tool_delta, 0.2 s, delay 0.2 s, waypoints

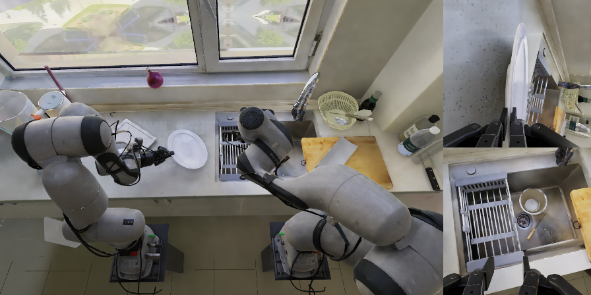R 120 873 505, 15 94 32, 98 -8 -20, 40. L -279 1100 577, 75 49 44, 43 -87 25, 8. Camera 1180, -2 87 49, 100 2 0

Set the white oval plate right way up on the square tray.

R500500500500500500499 L495548480484500500492
